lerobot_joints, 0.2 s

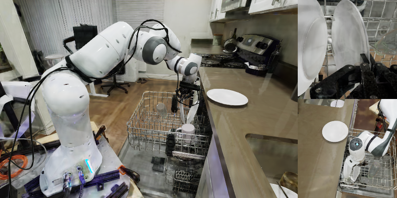R joints 1 57 10 -68 0 119 -36, 721 129 80, -13 13 -98, -68 71 18, 7. Camera -31 -491 580, 53 72 -45, 81 -59 0
{"j1.pos": 1.0, "j2.pos": 57.4, "j3.pos": 9.8, "j4.pos": -68.1, "j5.pos": -0.3, "j6.pos": 119.1, "j7.pos": -35.8, "grip.pos": 8}

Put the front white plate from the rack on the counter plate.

{"j1.pos": 1.3, "j2.pos": 52.7, "j3.pos": 10.0, "j4.pos": -71.9, "j5.pos": -0.2, "j6.pos": 118.6, "j7.pos": -34.5, "grip.pos": 0}
